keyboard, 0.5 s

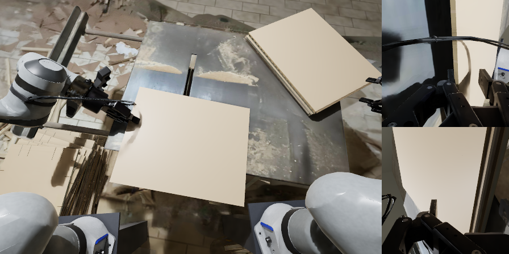R 657 598 403, -55 53 64, 27 84 -47, 80. L -180 638 281, 80 52 -29, 49 -85 -17, 36. Camera 676, 3 92 38, 100 -3 0

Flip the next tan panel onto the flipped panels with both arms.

R> a5 f34 w20 e1 l1 L> a29 w10
